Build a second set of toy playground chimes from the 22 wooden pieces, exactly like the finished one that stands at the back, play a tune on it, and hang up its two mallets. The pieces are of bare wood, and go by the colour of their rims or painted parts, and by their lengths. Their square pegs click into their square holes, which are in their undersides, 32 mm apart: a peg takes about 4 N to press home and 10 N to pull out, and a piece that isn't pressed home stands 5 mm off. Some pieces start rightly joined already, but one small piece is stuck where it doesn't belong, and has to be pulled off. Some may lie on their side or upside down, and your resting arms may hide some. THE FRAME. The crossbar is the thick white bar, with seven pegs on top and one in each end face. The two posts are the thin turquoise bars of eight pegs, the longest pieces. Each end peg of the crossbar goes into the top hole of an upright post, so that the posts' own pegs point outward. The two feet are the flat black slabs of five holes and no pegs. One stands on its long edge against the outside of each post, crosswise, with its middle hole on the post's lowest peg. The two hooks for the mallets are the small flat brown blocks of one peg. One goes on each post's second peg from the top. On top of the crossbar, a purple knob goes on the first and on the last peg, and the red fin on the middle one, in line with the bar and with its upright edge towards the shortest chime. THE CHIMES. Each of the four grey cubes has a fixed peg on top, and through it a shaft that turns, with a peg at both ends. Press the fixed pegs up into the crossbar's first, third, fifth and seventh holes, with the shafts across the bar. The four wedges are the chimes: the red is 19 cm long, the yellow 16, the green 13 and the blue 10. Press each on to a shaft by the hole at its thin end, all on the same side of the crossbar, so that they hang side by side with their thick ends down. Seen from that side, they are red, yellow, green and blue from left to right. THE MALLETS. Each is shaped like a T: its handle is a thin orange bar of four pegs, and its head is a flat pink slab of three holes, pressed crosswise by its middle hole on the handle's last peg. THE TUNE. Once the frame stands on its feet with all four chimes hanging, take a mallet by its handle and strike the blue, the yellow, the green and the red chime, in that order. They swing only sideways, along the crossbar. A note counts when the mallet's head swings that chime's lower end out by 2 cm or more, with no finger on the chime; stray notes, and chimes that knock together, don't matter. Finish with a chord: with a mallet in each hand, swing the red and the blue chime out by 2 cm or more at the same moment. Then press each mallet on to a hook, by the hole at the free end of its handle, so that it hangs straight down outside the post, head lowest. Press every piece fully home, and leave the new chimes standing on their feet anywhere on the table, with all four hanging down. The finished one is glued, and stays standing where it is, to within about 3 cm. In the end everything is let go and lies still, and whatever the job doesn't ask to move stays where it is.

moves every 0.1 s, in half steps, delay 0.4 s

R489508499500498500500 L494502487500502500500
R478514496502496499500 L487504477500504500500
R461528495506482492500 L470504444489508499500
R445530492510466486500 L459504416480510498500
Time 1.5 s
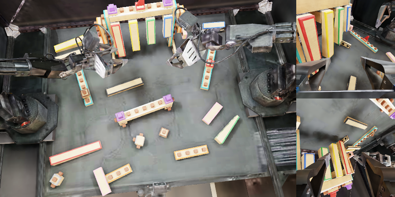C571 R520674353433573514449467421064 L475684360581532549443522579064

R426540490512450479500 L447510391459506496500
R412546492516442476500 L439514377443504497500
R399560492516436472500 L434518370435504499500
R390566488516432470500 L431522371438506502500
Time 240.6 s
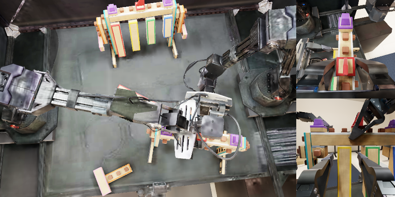C571 R546679293481475405402500520049 L542666279573568490515499599031

R440548550565454534514 L491544505504500511490
R422556553568452538508 L490544503504500511490
R412560553570452537500 L492542502503500510490
R404564549570452537500 L492542502503500510490
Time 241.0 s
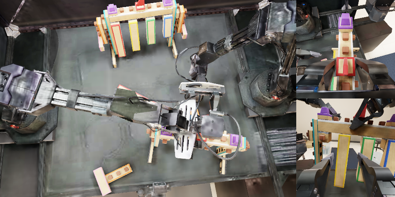C571 R543683302497494400401487504052 L542666279573568490515499599031

R400566543570450537500 L492542502503500510490
R399568538570450537500 L491544505504500511490
R400568535570450537500 L491542505503500510490
R410564528568452538500 L490544503504500511490
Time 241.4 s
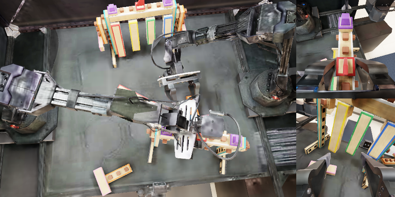C571 R529691314520536409409473470063 L542666279573568490515499599031

R419558523566452538500 L492544502504500511490
R438550515559456534500 L492544502502500512490
R448544508554460532500 L490544503504500511490
R466542498541468525500 L491544505503500510490
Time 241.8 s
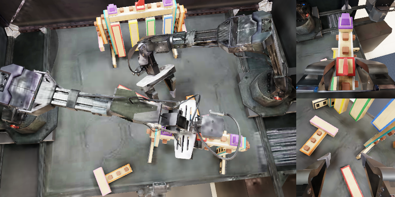C571 R513702323531573439427477435063 L542666279573568490515499599031

R477540493530474522500 L492540502501500510490
R488526489517484514500 L492544502503500510490
R493510490509490508500 L493544504504500511490
R494496487504494505500 L490542503504500511490
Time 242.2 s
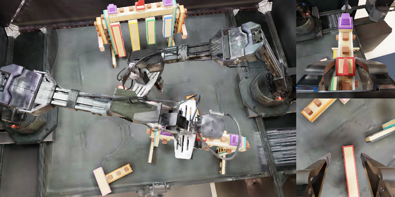C571 R504711327527593475447492415063 L542666279573568490515499599031

R493494485502494506500 L492542502503500510490
R493494485501494504500 L491542505503500510490
R493492483501494504500 L493544504504500511490
R493492485501494504500 L492544502504500511490
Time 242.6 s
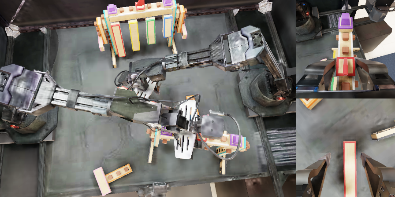C571 R502716327523596485454498411063 L542666279573568490515499599031

R493492492 L490544503504500511490
R492492496 L490544503504500511490
R494494500 L492542502501500510490
R494492502 L492544502504500511490
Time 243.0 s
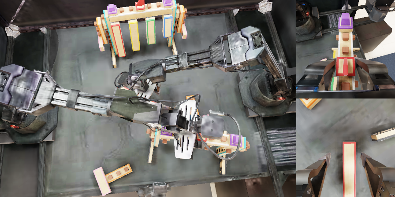C571 R502716326523596486455498411063 L542666279573568490515499599031

R494494502 L492542502503500510490
R496494499 L492542502503500510490
L492542502501500510490
L492544502504500511490
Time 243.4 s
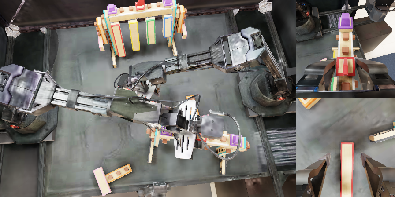C571 R502716325523596487456498410063 L542666279573568490515499599031

L492542502503500510490
L492542502501500510490
L492542502503500510490
L492542502503500510490
R504508499 L491544505504500511490
R506516498 L490544503504500511490
R508526498 L492542502503500510490
R513532496 L490540503503500510490
R514532498 L491542505503500510490
R516532497 L492544502504500511490
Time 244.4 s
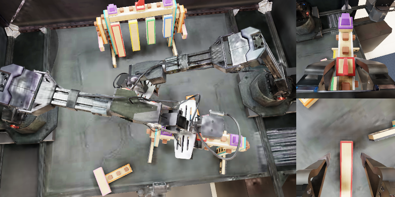C571 R501715325521597487456497410063 L542666279573568490515499599031

R516534497 L491544505502500512490
R518534497 L491542505503500510490
R517536495 L493544504503500510490
R518534497 L492542502503500510490
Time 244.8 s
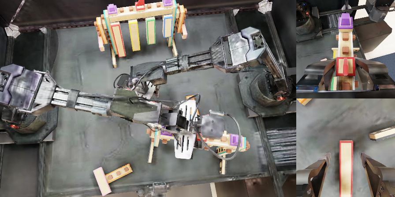C571 R501718325520597487456497410063 L542666279573568490515499599031

R518532497500500494488 L492544502504500511490
R518528497500500494488 L493544504504500511490
R516526497500500494493 L491542505503500510490
R514522498500500494500 L490544503504500511490
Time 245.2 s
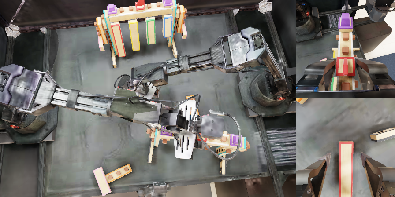C571 R501720325519597487456496410063 L542666279573568490515499599031

R516522497500500492500 L492544502504500511490
R515522495500500492500 L492542502503500510490
R514520498500500494488 L493542504501500510490
R510514499501500496488 L490542503504500511490
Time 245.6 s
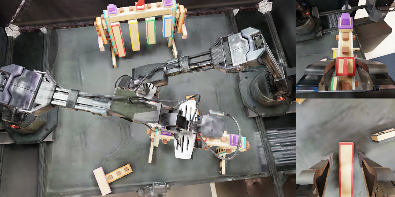C571 R501721325518597487456496410052 L542666279573568490515499599031

R504506499499500498493 L491542505503500510490
L492542502503500510490
L492544502504500511490
L493544504504500511490
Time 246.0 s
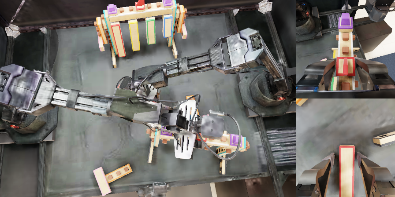C571 R503723324521597487456497410044 L542666279573568490515499599031

R500500500500500500460 L491542505501500510490
R500502500500500500460 L491544505504500511490
R498500501500500500470 L491542505501500510490
R500500500500500500470 L493544504504500511490
R500500500500500500470 L492544507504500511490
